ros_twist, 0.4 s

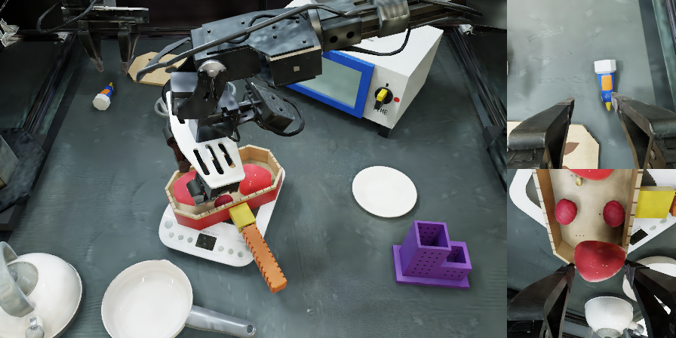R -78 97 103, 5 18 -98, -90 -42 -12, 50. L 234 287 61, -55 4 -84, 10 99 -2, 37. Camera -425 2 559, 63 2 -77, 1 -100 -2

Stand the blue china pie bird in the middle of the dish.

right_twist: {linear: {x: 0.010, y: 0.008, z: -0.002}, angular: {x: 0.05, y: 0.12, z: -0.06}}
right_gripper: {position: 0.040}
left_twist: {linear: {x: 0.017, y: 0.018, z: -0.022}, angular: {x: 0.02, y: 0.04, z: 0.05}}
left_gripper: {position: 0.036}
